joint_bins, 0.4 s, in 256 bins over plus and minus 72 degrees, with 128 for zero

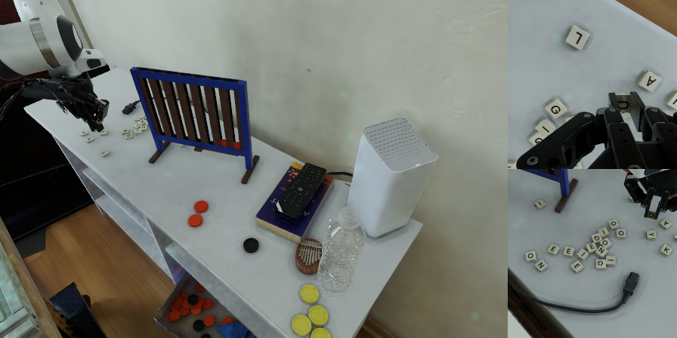R joints 20 39 9 -134 -44 171 40, 369 278 48, 0 0 -100, -52 86 0, 18. Camera 181 -580 563, 49 54 -69, 71 -71 -5

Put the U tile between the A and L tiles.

120 131 132 127 107 128 85 1
